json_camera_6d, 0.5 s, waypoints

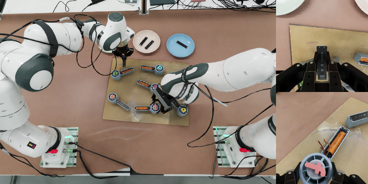R 104 102 1019, -50 59 64, -55 -78 29, 60. L -91 -227 1089, 3 33 94, 100 -1 -3, 20. Camera 1037, -3 -34 -94
{"right": {"position": [0.104, 0.102, 1.019], "rotation": [-0.667, 0.213, -0.714, -0.555, -0.782, 0.286], "gripper": 0.060}, "left": {"position": [-0.091, -0.227, 1.089], "rotation": [-0.002, -0.943, 0.333, 0.999, -0.014, -0.032], "gripper": 0.020}}

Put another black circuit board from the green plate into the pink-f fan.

{"right": {"position": [0.105, 0.104, 1.026], "rotation": [-0.669, 0.216, -0.711, -0.558, -0.778, 0.289], "gripper": 0.020}, "left": {"position": [-0.060, -0.049, 1.011], "rotation": [-0.776, -0.590, 0.225, 0.631, -0.734, 0.252], "gripper": 0.000}}
